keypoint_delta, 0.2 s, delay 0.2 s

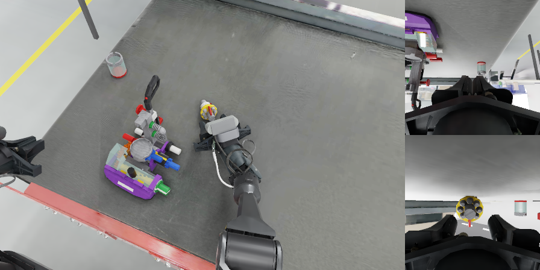R 33 715 448, -32 30 90, -94 1 -34, 45. L -386 585 308, 32 58 75, -92 1 38, 0. Camera 760, 0 87 49, 100 0 0

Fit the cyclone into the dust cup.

R501504500501503499508499505 L500500500
